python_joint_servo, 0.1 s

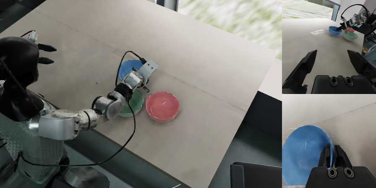R joints -66 -16 -6 52 39 51 -15, 455 -134 31, 66 10 -75, -16 -95 -27, 8. L joints -13 53 18 11 -36 24 -72, 297 219 118, 55 -79 -27, -77 -61 20, 82. Camera -242 -575 1022, 50 33 -80, 55 -83 0
right.servo_j([-1.160, -0.281, -0.106, 0.912, 0.672, 0.882, -0.269])
right.gripper.move(0.008)
left.servo_j([-0.228, 0.921, 0.310, 0.194, -0.636, 0.424, -1.259])
left.gripper.move(0.082)

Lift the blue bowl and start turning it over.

right.servo_j([-1.157, -0.281, -0.106, 0.907, 0.672, 0.882, -0.268])
right.gripper.move(0.000)
